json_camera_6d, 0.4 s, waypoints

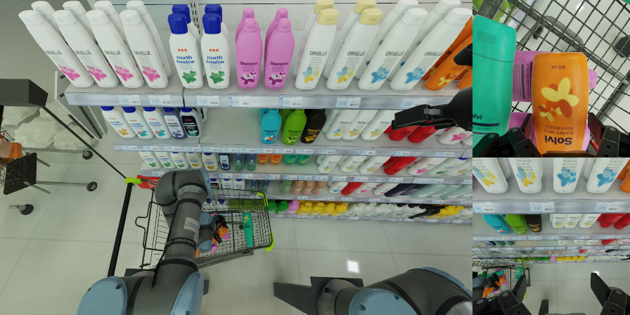R 393 -72 437, 6 6 100, 100 1 -6, 88. L -134 524 1316, 12 62 77, 59 58 -56, 79. Camera 755, -2 -52 -85
{"right": {"position": [0.393, -0.072, 0.437], "rotation": [0.018, -0.998, 0.057, 0.998, 0.014, -0.058], "gripper": 0.088}, "left": {"position": [-0.134, 0.524, 1.316], "rotation": [0.794, -0.529, 0.299, 0.595, 0.577, -0.559], "gripper": 0.079}}

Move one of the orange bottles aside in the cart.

{"right": {"position": [0.393, -0.072, 0.437], "rotation": [0.018, -0.998, 0.057, 0.998, 0.014, -0.058], "gripper": 0.088}, "left": {"position": [-0.134, 0.523, 1.315], "rotation": [0.795, -0.526, 0.302, 0.595, 0.578, -0.558], "gripper": 0.016}}
